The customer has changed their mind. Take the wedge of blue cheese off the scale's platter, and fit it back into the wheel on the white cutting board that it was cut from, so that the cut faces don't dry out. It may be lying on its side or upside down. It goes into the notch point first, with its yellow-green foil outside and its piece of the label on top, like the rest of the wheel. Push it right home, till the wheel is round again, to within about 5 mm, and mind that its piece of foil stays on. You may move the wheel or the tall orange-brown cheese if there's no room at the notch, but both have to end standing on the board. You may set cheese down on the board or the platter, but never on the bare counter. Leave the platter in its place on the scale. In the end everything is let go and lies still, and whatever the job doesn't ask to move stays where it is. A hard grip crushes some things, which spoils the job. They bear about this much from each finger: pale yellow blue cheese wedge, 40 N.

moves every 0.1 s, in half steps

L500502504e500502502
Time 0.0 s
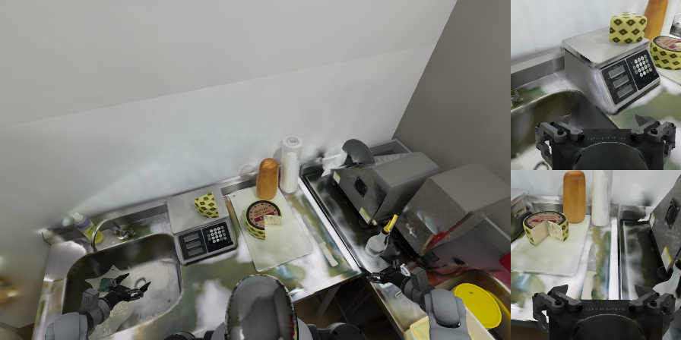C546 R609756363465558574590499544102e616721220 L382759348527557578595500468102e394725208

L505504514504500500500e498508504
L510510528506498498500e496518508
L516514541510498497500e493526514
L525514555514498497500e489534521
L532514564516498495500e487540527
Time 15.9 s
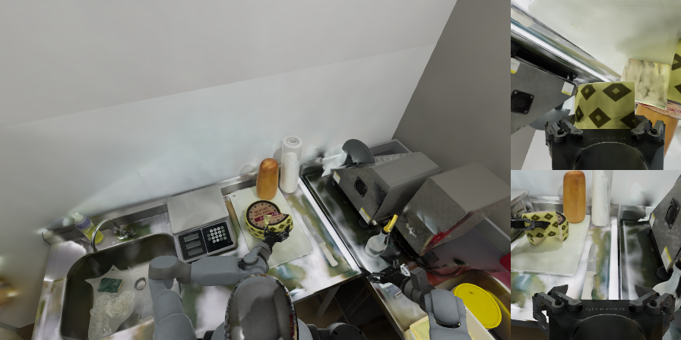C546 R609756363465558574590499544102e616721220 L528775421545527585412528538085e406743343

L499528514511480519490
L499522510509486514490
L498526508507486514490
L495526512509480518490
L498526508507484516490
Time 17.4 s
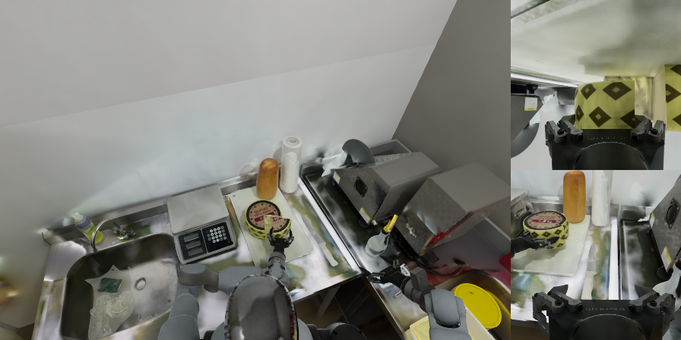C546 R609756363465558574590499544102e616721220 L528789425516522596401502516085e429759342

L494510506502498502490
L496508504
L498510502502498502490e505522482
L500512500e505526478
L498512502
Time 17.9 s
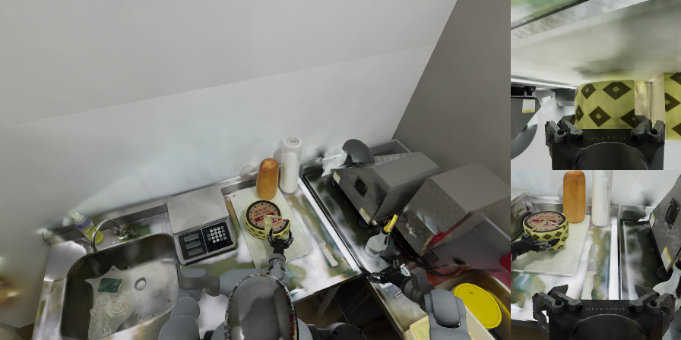C546 R609756363465558574590499544102e616721220 L527792425515521597401502515085e430763339

L496504504
L498502502
L500506502500498502490e503520482
L500508502e505524478
L498510502
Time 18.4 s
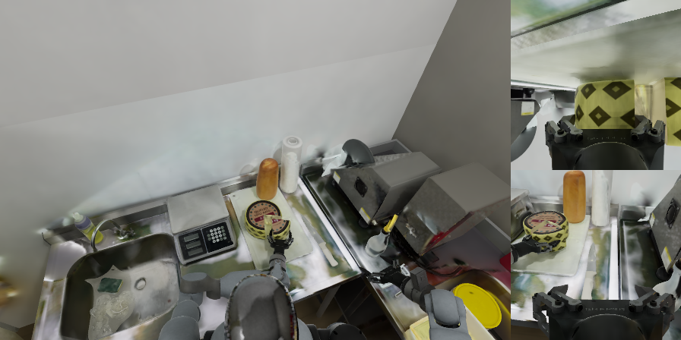C546 R609756363465558574590499544102e616721220 L527793425514521597401501514085e431766336

L496508502
L498504502
L500500500500500502518
L500498500500500502518e499508490
L500498500500500500515e499508490
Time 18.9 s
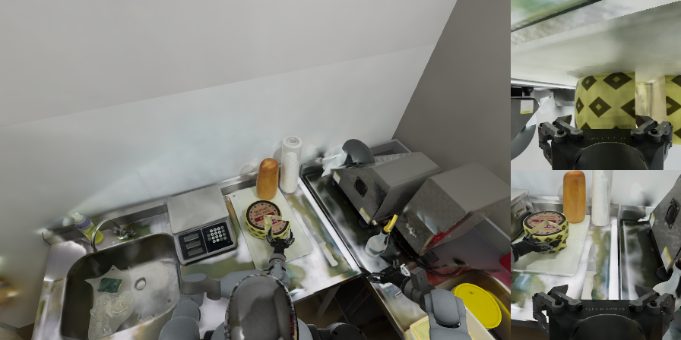C546 R609756363465558574590499544102e616721220 L527793426514520597401501514099e431767335

L498512496498500500505
L496512496
L496510498
L498506500
L498504500
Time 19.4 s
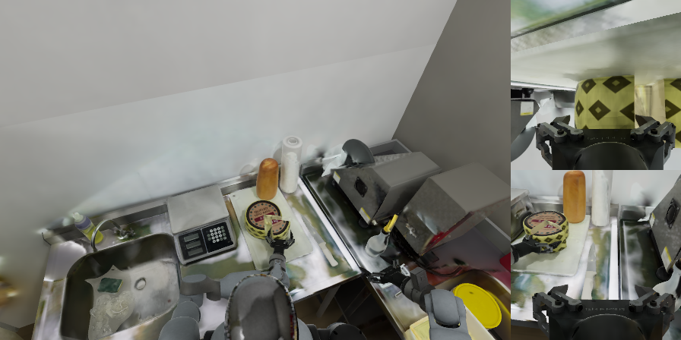C546 R609756363465558574590499544102e616721220 L527794426514521597401501514102e431767334

L498502500
hold
hold
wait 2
L500490494
L499480486498500500500
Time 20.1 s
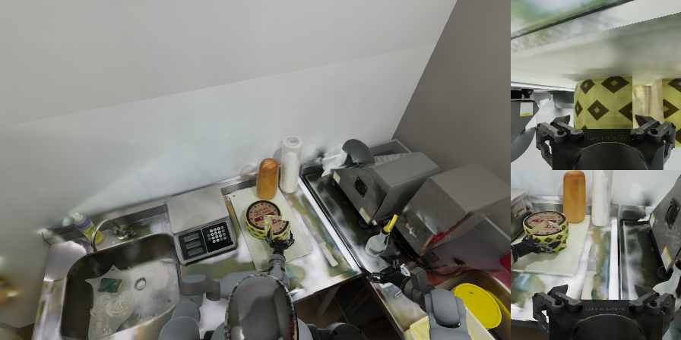C546 R609756363465558574590499544102e616721220 L527794425513521597401500513102e430767334

L501482490
L501480490
L497478486498500500500e493512484
L501472484e495514482
L501474482496500498500
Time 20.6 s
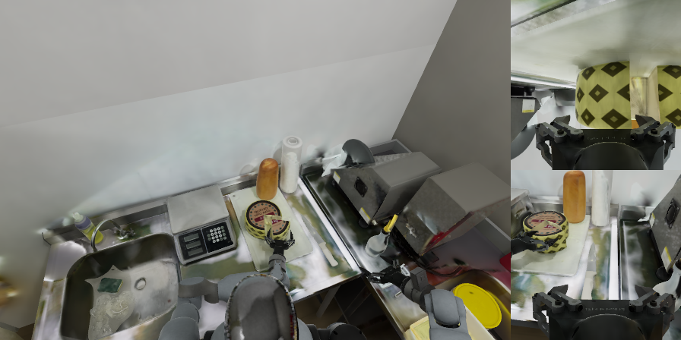C546 R609756363465558574590499544102e616721220 L526788422513523596401500513102e429769332

L499474482
L501480488
L503480488498502500500e499514484
L501476486e501518480
L503474480496500498500
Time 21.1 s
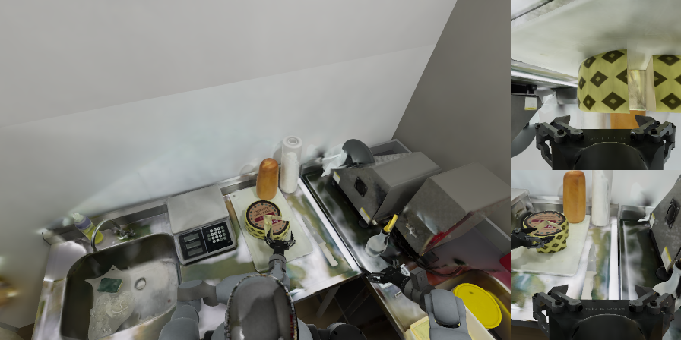C546 R609756363465558574590499544102e616721220 L526783418513525596401500514102e429771330

L503476480
L505474482
L513486483496500500460e517520481
L523492483494500500460e529526476
L529496480496500498460
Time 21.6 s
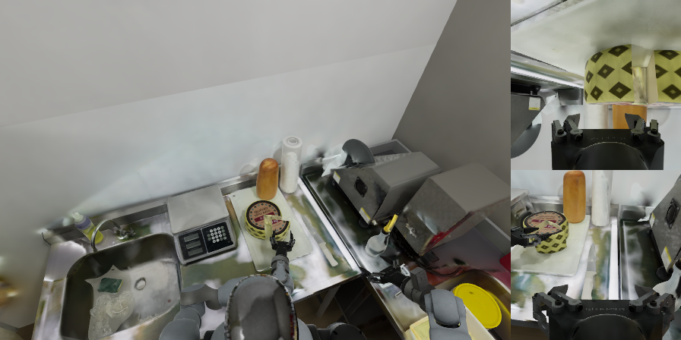C546 R609756363465558574590499544102e616721220 L529780414513529595401500514067e432774327

L521494485498500498460
L521504489496500500460
L524510491496500500460e529520478
L528512490496500500468e533522472
L525518489496500500482
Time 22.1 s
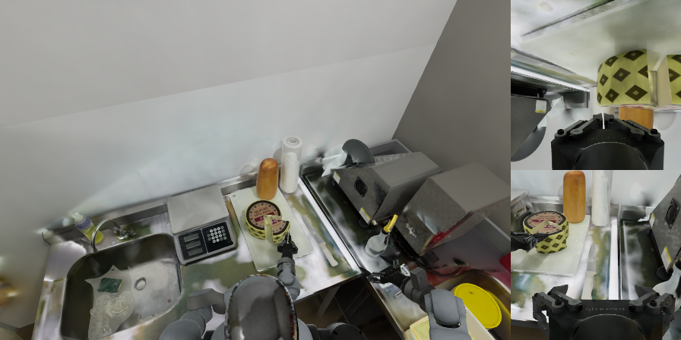C546 R609756363465558574590499544102e616721220 L535781411513531594401501514004e439777323

L518508493
L510516495
L508526498498500500500e511514479
L510532495e511516475
L506530498
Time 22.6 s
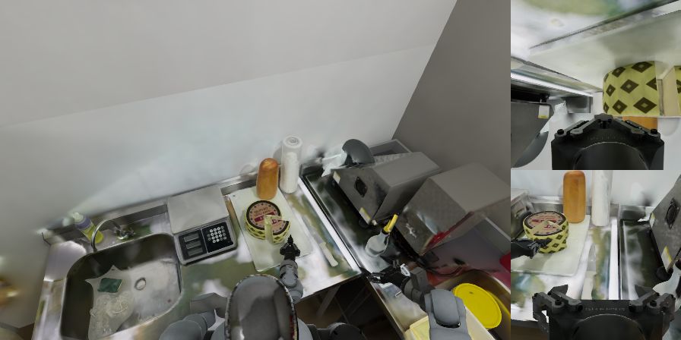C546 R609756363465558574590499544102e616721220 L538786410513532594401501514000e442780320

L502528502
L500530502
L498532500
L496532500
L498526500e501508486
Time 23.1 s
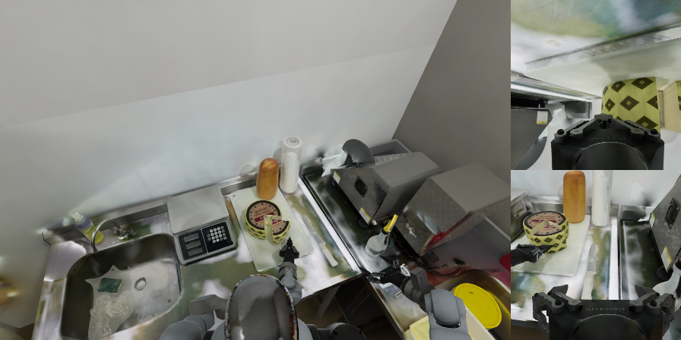C546 R609756363465558574590499544102e616721220 L537792411513532594401501514000e441780319

L494520504e497506486
L485520511
L483514513
L481508515
L481502517
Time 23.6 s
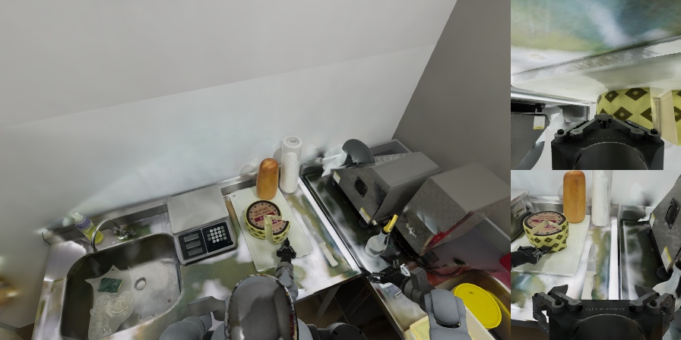C546 R609756363465558574590499544102e616721220 L534797413513533594401500514000e438781317

L477498519
L487494513
L487494513
L481494517
L477494519
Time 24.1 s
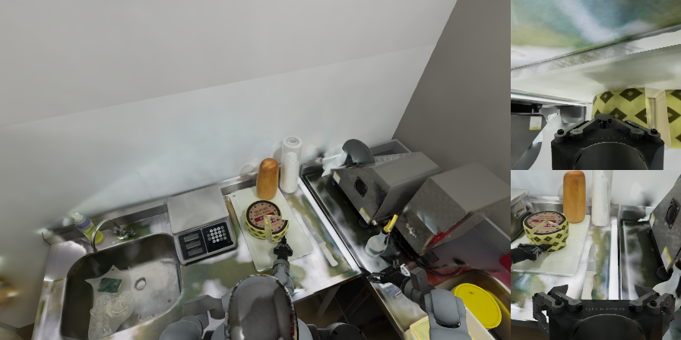C546 R609756363465558574590499544102e616721220 L530797416514533593401500515000e435780318

L479494517
L483494515
L487494511
L487494511
L487496511
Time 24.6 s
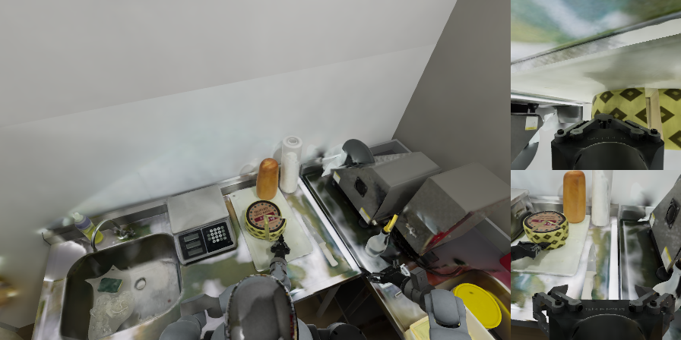C546 R609756363465558574590499544102e616721220 L528797418514533593401500515000e432779318

L487496513e489490515
L487494513e489488517
L487494511
L488496509
L490496509
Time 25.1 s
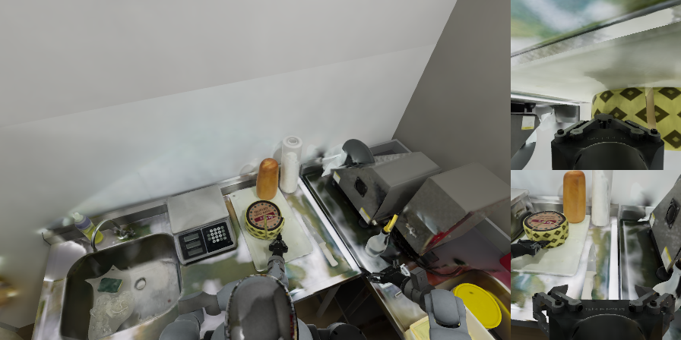C546 R609756363465558574590499544102e616721220 L525797420514533593401501514000e430778320

L488496509
L487496511
L488496509
L488496509
L489496511
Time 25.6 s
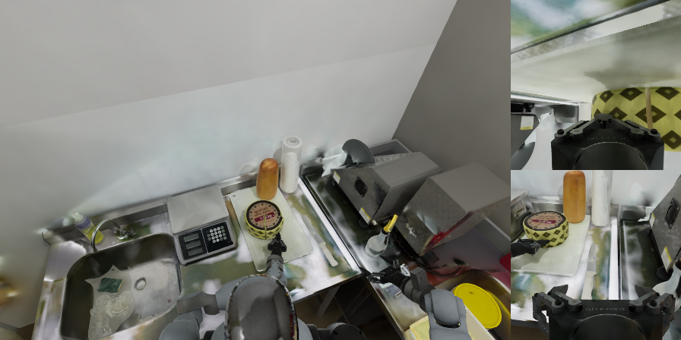C546 R609756363465558574590499544102e616721220 L524797421514533593401501515000e429778320

L487496511
L487496511e491490513
L488496509e493490512
L490496507
L492496506
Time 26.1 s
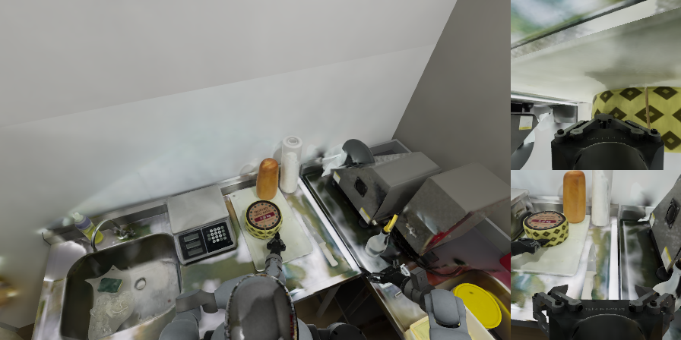C546 R609756363465558574590499544102e616721220 L523797422514533593401501515000e428776322

L492496506
L492496506
L492496504
L492496504
L494496504
L496498504
L496498504
L496498504
L496498502
L496498502
L496498502
L498498502
L498498502
L498498502
L498498502
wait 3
L506496492
L511494481
L513494481
L517496475
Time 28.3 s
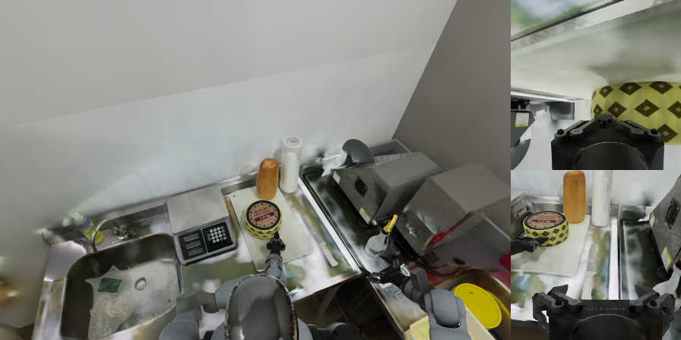C546 R609756363465558574590499544102e616721220 L522795422511531594401500512000e428777322

L520496467
L526494461
L528496460496506498500
L526496463496506498500
L522500471
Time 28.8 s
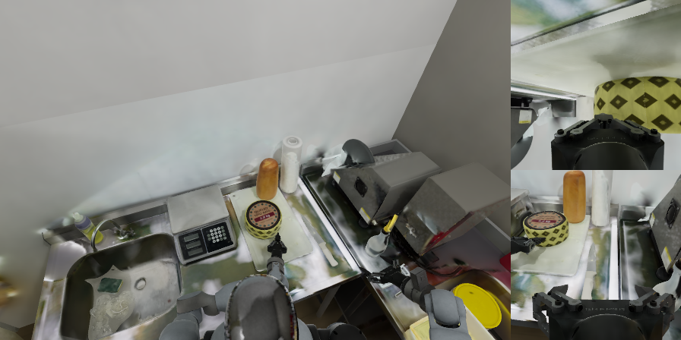C546 R609756363465558574590499544102e616721220 L523792417511531594401500512000e429778320

L520494471
L516488471
L516484469e507512482
L514484469e509514477
L514484469
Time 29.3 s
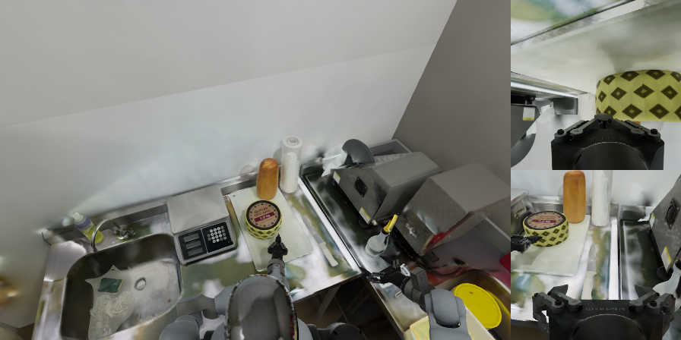C546 R609756363465558574590499544102e616721220 L523787412512532594401500512000e429779318

L515480475498504498540
L515478479498504498540
L515486483498504498540
L515496485498504498540e509510483
L513504487496504500540e509510483
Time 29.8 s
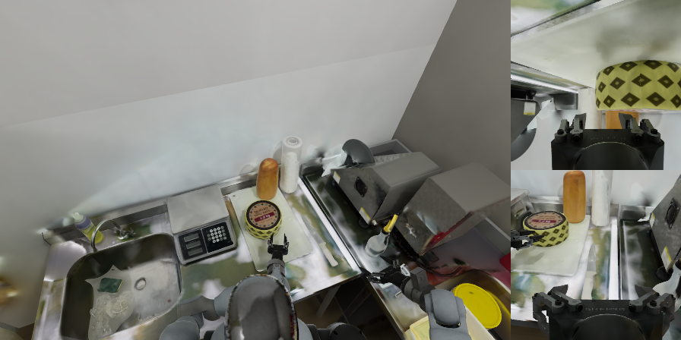C546 R609756363465558574590499544102e616721220 L523783411511532594401500512061e430780317

L515508487496504498540
L515504489498504498534
L515506489498504498521
L513506489498504500509
L508504494
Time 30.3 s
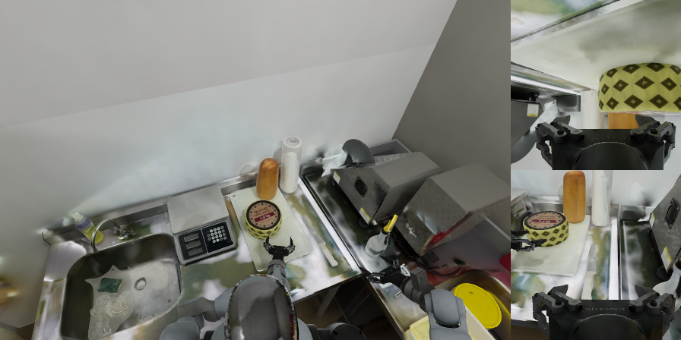C546 R609756363465558574590499544102e616721220 L525783410513532594401500513102e430780316

L504502496
hold
hold
hold
hold
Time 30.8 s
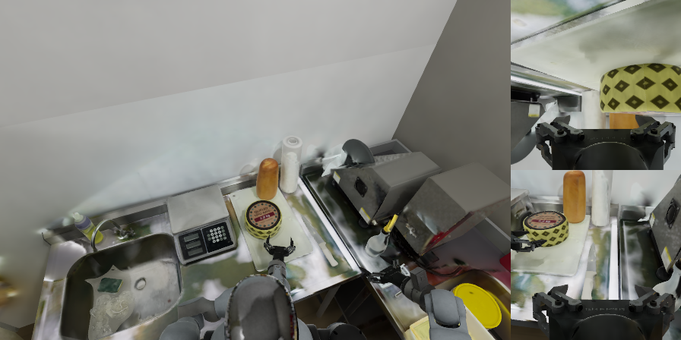C546 R609756363465558574590499544102e616721220 L525783409513533594401500514102e430780316

hold
hold
hold
hold
hold
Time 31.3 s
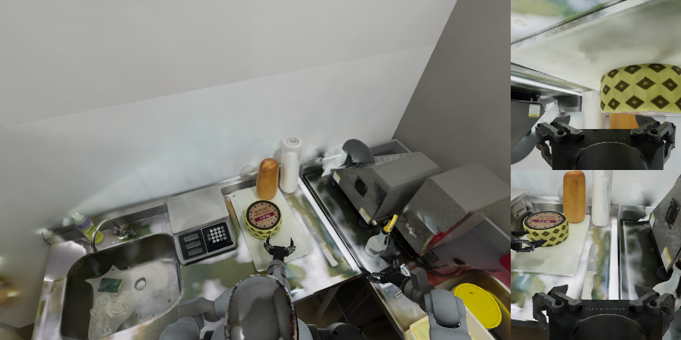C546 R609756363465558574590499544102e616721220 L525783409513533594401500514102e430780316

hold
hold
hold
hold
hold
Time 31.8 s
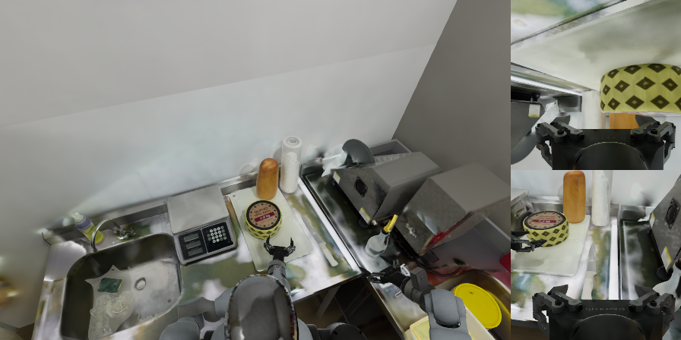C546 R609756363465558574590499544102e616721220 L525783409513533594401500514102e430780316

done
